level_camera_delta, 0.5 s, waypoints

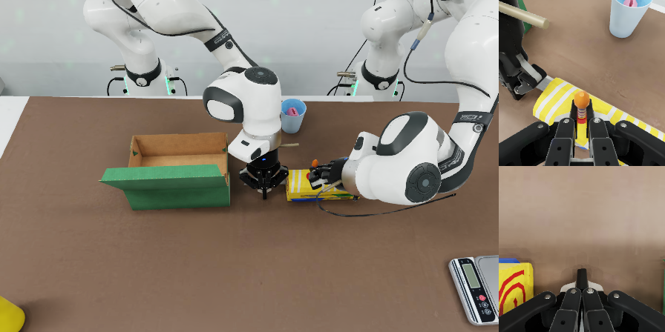R 42 875 553, 5 97 -25, -100 4 -5, 0. L 167 786 565, -37 72 59, 85 0 53, 11. Camera 896, 0 81 59, 100 0 0

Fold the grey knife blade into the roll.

R490494554499500500499 L505521498498500497490
